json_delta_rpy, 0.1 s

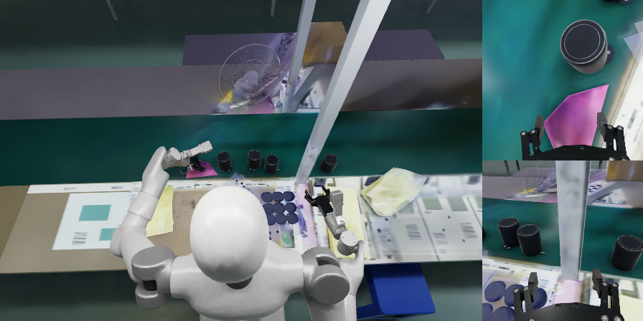R 366 -329 177, 94 24 -25, 25 -97 1, 71. L 568 189 96, 43 -37 -82, -86 -44 -25, 71. Camera -93 -13 1235, 50 0 -86, -1 -100 -1

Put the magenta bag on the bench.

{"left": {"position": {"x": 0.2, "y": -3.1, "z": -6.1}, "rotation": {"roll": 3.0, "pitch": 2.2, "yaw": -3.4}}}
